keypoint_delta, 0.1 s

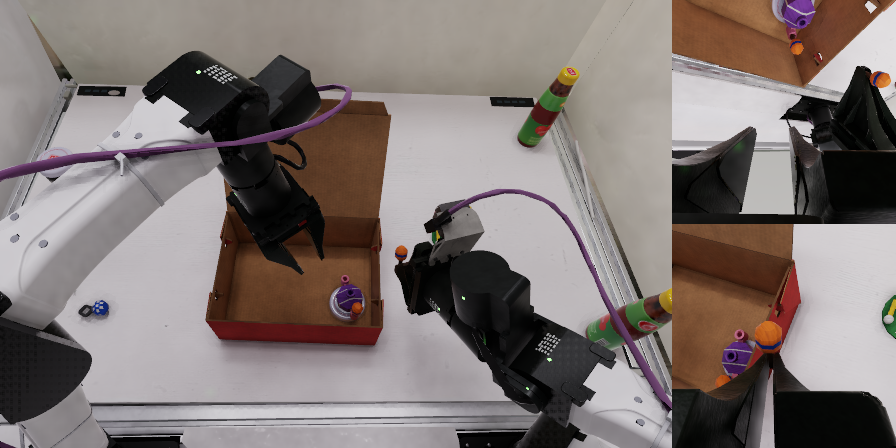R 122 563 258, -38 43 82, 92 18 34, 5. L -22 485 237, 27 96 -6, 82 -20 54, 30. Camera 702, 3 86 51, 100 -4 0

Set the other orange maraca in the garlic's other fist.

R474508496500466513490461512 L500500500504499502496500498
